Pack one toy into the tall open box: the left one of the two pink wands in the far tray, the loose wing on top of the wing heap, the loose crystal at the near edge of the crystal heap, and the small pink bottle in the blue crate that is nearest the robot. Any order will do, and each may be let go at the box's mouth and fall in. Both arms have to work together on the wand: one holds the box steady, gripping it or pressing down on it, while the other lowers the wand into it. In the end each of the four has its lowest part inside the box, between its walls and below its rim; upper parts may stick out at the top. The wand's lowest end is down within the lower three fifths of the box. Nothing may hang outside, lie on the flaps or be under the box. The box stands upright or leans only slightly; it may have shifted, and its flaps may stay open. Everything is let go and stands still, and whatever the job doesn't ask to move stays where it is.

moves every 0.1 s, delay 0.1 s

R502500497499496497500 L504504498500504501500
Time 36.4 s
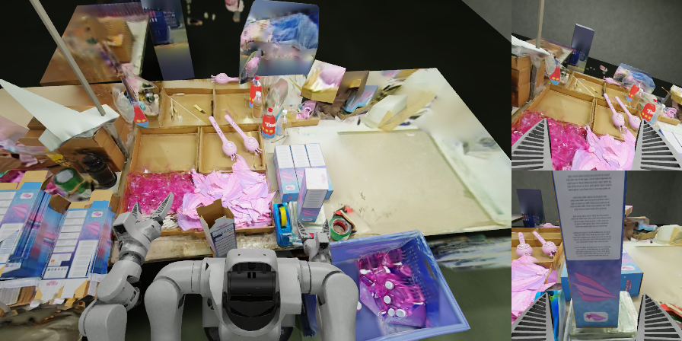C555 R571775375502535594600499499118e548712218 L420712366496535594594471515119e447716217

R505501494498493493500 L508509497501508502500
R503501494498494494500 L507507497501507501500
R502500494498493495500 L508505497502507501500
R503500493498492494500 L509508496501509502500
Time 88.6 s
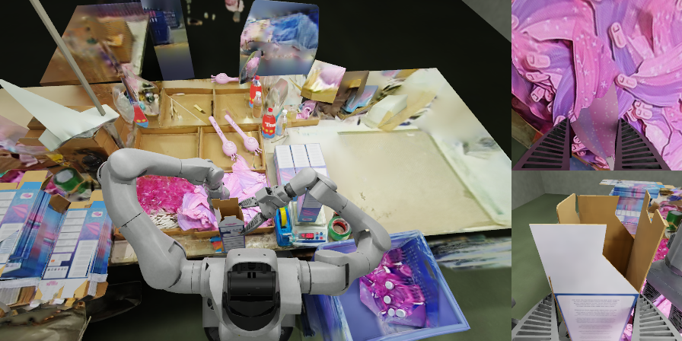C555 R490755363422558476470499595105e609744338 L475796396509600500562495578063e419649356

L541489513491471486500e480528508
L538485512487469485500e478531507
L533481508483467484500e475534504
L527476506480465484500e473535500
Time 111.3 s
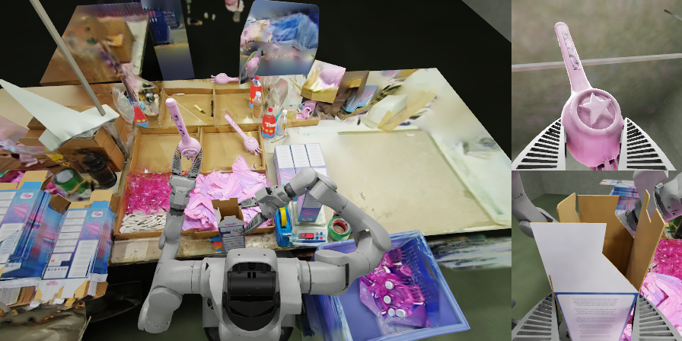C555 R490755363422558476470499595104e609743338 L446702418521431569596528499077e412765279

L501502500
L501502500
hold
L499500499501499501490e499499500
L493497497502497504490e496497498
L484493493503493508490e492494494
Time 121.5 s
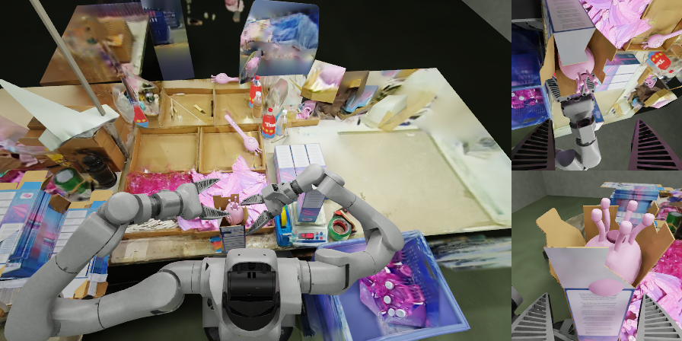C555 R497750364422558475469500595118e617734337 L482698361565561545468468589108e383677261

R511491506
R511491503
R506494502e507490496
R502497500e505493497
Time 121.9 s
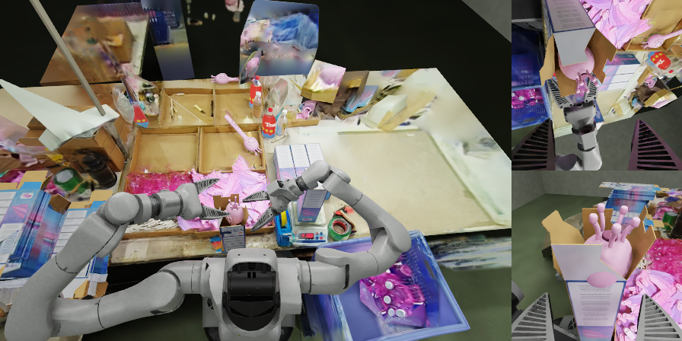C555 R501748365422558475470500595118e620729335 L482698361565561545468468589108e383677261

R501498502
hold
hold
hold
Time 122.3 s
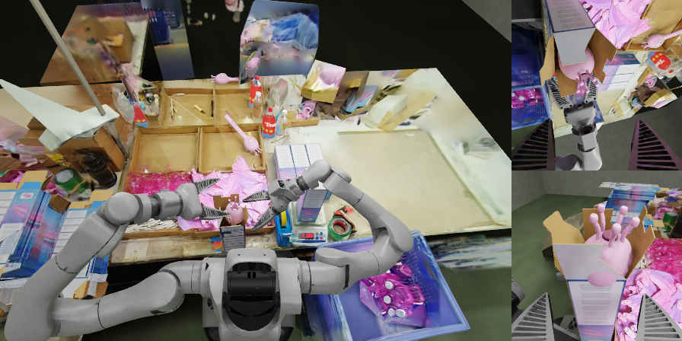C555 R501747366423558476470500595118e621728335 L482698361565561545468468589108e383677261

hold
hold
hold
hold
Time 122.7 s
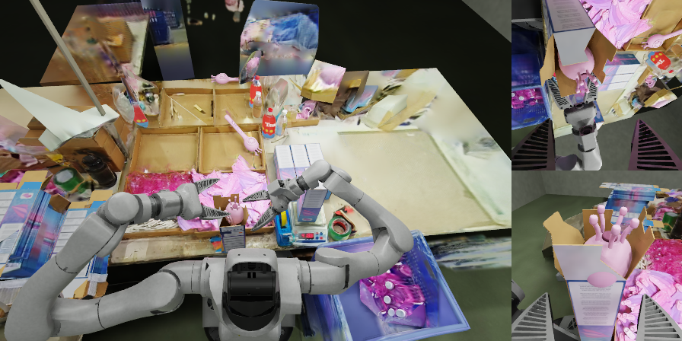C555 R501747366422558476470500595118e621728335 L482698361565561545468468589108e383677261

hold
hold
hold
hold
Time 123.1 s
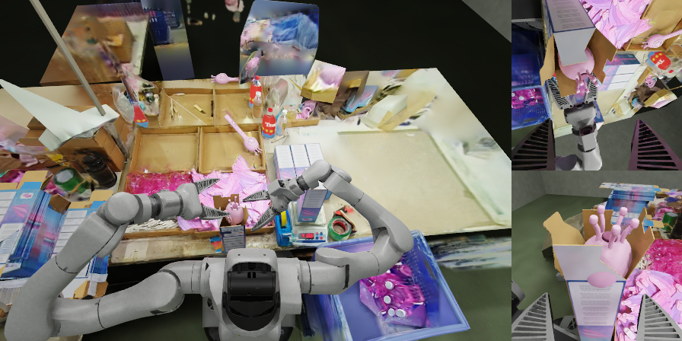C555 R501747366422558476470500595118e621728335 L482698361565561545468468589108e383677261

hold
hold
hold
hold
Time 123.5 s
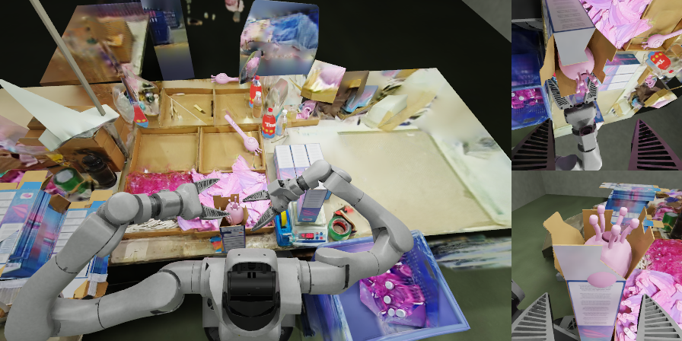C555 R501747366422558476470500595118e621728335 L482698361565561545468468589108e383677261

done
